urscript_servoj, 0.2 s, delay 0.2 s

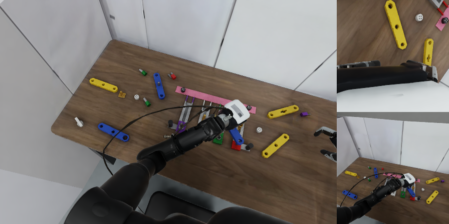R joints -67 -82 118 -11 -1 7 -43, 419 -349 136, 15 32 -94, 79 53 31, 48, tips -49 124 171, -45 188 168, -39 122 101, -55 121 97, -76 122 92. L joints -32 3 -36 -8 82 9 -60, 427 -49 60, 1 -1 -100, 66 -75 1, 30, tips 29 133 176, 27 179 174, 27 120 107, 46 120 106, 67 124 106. Camera 56 99 807, 42 13 -90, 31 -95 0
servoj([-1.1771, -1.4321, 2.0551, -0.1998, -0.0243, 0.1291, -0.7438]) # right
rq_move(127) # right
set_thumb([-0.049, 0.124, 0.171]) # right
set_index([-0.045, 0.188, 0.168]) # right
set_middle([-0.039, 0.122, 0.101]) # right
set_ring([-0.055, 0.121, 0.097]) # right
set_little([-0.076, 0.122, 0.092]) # right
servoj([-0.5606, 0.0484, -0.6213, -0.1358, 1.4322, 0.1496, -1.0418]) # left
rq_move(176) # left
set_thumb([0.029, 0.133, 0.176]) # left
set_index([0.027, 0.179, 0.174]) # left
set_middle([0.027, 0.120, 0.107]) # left
set_ring([0.046, 0.120, 0.106]) # left
set_little([0.067, 0.124, 0.106]) # left

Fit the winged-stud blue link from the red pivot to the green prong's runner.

rq_move(135) # right
set_thumb([-0.048, 0.124, 0.171]) # right
servoj([-0.5591, 0.0502, -0.6209, -0.1213, 1.4246, 0.1443, -1.0252]) # left
rq_move(219) # left
set_thumb([0.029, 0.132, 0.176]) # left
set_index([0.027, 0.178, 0.174]) # left
